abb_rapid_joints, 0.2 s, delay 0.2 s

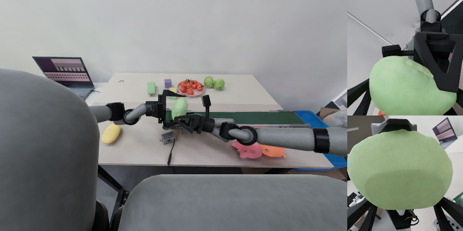R joints -42 60 -79 -118 84 -15 -39, 386 42 168, 19 98 12, 76 -6 -65, 78. L joints -47 61 -69 -103 0 -54 -7, 405 24 200, 5 -100 -5, -63 1 -77, 90. Torso joints 520. Base. Camera 64 59 515, 70 0 -72, 0 -100 0
T_ROB_R: MoveAbsJ [-42.1,60.1,-79.5,-117.5,84.4,-14.7,-38.8], vmax, fine, tool0;
T_ROB_R: g_MoveTo 78.1;
T_ROB_L: MoveAbsJ [-47.0,61.2,-68.5,-103.3,-0.4,-54.0,-7.4], vmax, fine, tool0;
T_ROB_L: g_MoveTo 89.5;
Set_torso [520.0];
Set_base [0.0,0.0,0.0];

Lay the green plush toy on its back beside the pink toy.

T_ROB_R: MoveAbsJ [-43.4,63.2,-79.6,-117.5,83.3,-13.5,-40.4], vmax, fine, tool0;
T_ROB_R: g_MoveTo 72.5;
T_ROB_L: MoveAbsJ [-47.0,62.7,-68.4,-101.3,0.2,-57.5,-9.6], vmax, fine, tool0;
T_ROB_L: g_MoveTo 90.0;
